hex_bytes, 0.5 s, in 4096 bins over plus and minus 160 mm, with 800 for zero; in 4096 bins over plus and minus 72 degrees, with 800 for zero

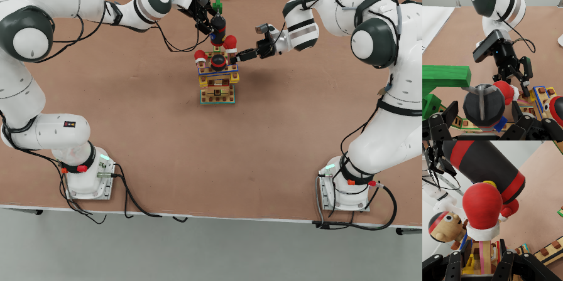R 81 954 722, -95 19 -25, -3 74 67, 49. L 18 841 804, 71 70 2, 2 2 -100, 85. Camera 1138, -1 93 36, 100 1 0

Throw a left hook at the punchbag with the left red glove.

7FF7FF7FD8008008007198008008008008008000D4
